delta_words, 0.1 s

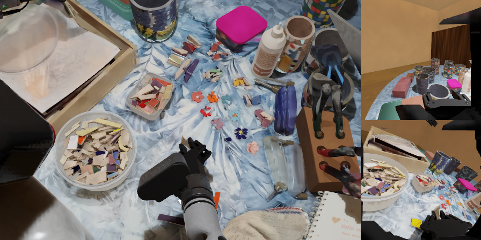R 15 898 341, -9 60 80, 80 -44 42, 15. L -205 718 644, 82 27 51, 53 -1 -85, 62. Camera 959, 0 91 41, 100 0 0

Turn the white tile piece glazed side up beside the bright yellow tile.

R right 7 down 1 away 16 tipaway 10 cw 6 tipleft 16 close 1
